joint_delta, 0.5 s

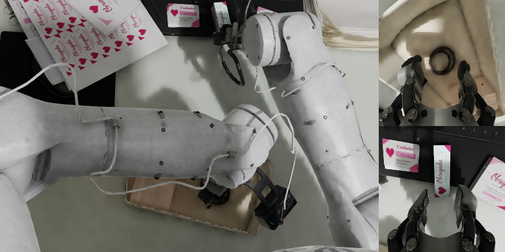R joints -54 -95 67 -68 -87 15 70, 539 -59 42, 45 8 -89, 16 -99 0, 49. L joints 20 -74 12 -97 48 -45 -56, 233 -20 34, -14 -14 -98, -71 71 0, 62. Camera 153 188 854, 23 -18 -96, -5 -98 18

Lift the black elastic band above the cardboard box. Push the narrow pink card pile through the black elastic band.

R498499501511501499488499 L474486544518511521544501
